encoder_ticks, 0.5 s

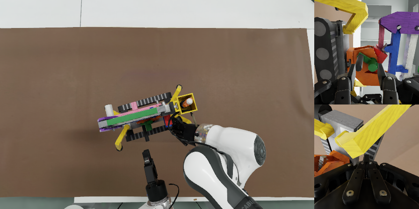R joints 23 2 11 -139 66 156 36, 441 -58 72, 15 56 -82, -83 -38 -41, 0. L joints 27 -49 -108 -139 59 125 123, 347 39 117, 96 28 -1, 1 2 100, 39. Camera 462 0 748, 11 0 -99, 0 -100 0
2315,2071,2175,463,2804,3825,2459,0,2354,1492,814,463,2717,3468,3450,39

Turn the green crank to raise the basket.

2315,2071,2175,463,2803,3825,2460,0,2408,1450,769,504,2710,3477,3446,39
